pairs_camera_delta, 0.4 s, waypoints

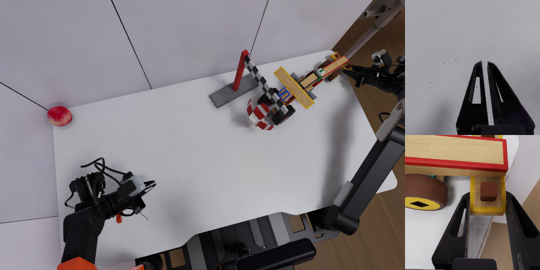R 589 -266 901, -55 -52 66, 81 -52 27, 31. L -155 153 693, 64 -23 73, 57 78 -25, 6. Camera 823, 0 -28 -96

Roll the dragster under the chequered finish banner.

R: position x=+2 y=+4 z=+5 rotation rx=-2.3 ry=+0.2 rz=+0.6 grip=-31 | L: position x=+0 y=+1 z=+0 rotation rx=+0.4 ry=-0.3 rz=-0.1 grip=-1
